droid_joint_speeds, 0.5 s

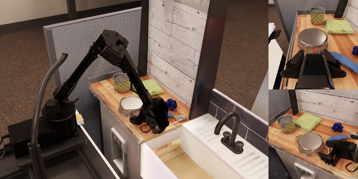R joints -39 38 25 49 82 -158, 253 -49 17, 8 90 -43, 100 -8 2, 47. Camera -156 -729 630, 42 73 -54, 87 -50 0

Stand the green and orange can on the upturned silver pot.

[-0.02, -0.06, -0.01, -0.02, 0.03, 0.00, 0.06]
